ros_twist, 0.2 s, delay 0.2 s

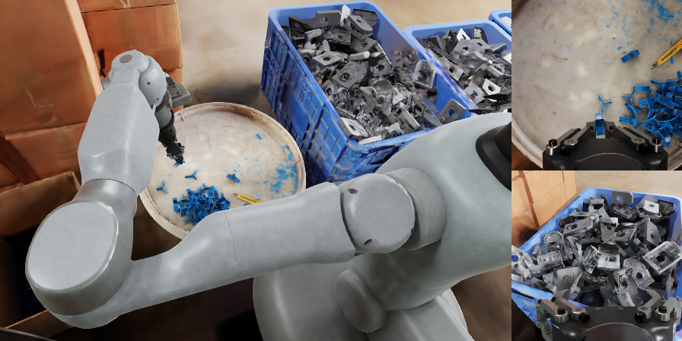R 296 -447 204, 72 33 -61, 40 -92 -2, 97. L 371 408 86, 5 -20 -98, -97 -23 0, 10. Camera -125 468 811, 48 -28 -83, -31 -94 14

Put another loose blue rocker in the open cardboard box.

right_twist: {linear: {x: 0.000, y: 0.000, z: 0.000}, angular: {x: 0.00, y: 0.00, z: 0.00}}
right_gripper: {position: 0.097}
left_twist: {linear: {x: -0.026, y: 0.554, z: -0.085}, angular: {x: 0.62, y: -0.04, z: 0.69}}
left_gripper: {position: 0.000}
